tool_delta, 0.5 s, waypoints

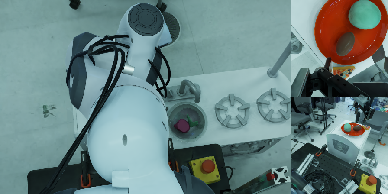R -58 957 455, -18 96 20, -92 -24 32, 88. Camera 1068, 0 94 34, 100 0 0

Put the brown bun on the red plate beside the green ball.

R510506451510506503501
